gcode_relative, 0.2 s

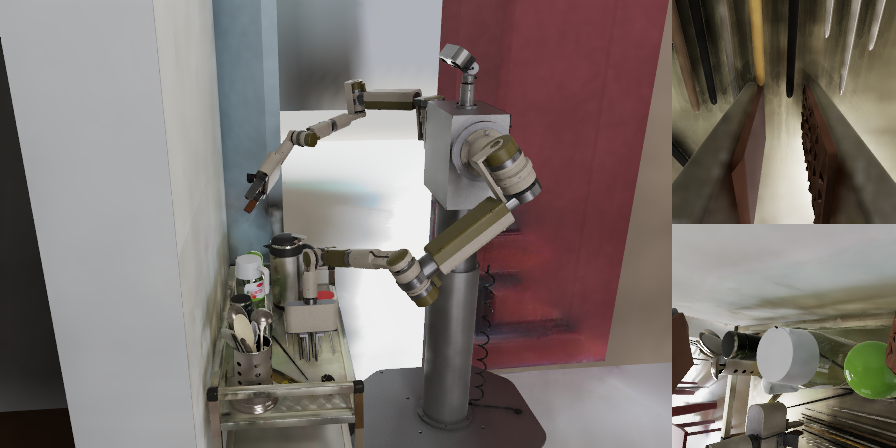R 652 -157 397, 51 65 -57, 10 -70 -71, 84. L 472 166 15, -1 15 -99, -100 -2 1, 15. Camera 552 1717 1000, -9 -93 -34, -100 10 0

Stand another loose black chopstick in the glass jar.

T2 G91 G1 X-0.4 Y-5.3 Z-0.3 A0.0 B0.0 C0.0 S10.7
